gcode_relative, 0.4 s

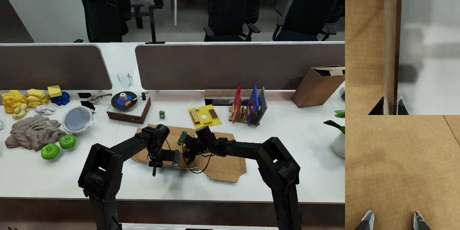R 395 43 14, 27 63 -73, 92 -40 0, 39. L 311 168 37, 1 -1 -100, -100 7 -2, 10. Camera -66 76 819, 66 3 -75, 2 -100 -2

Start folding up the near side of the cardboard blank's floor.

T1 G91 G1 X-0.1 Y1.3 Z2.5 A0.9 B-0.5 C0.3 S39.7
T2 G91 G1 X1.7 Y-0.4 Z0.9 A-0.3 B-0.6 C-0.3 S0.0
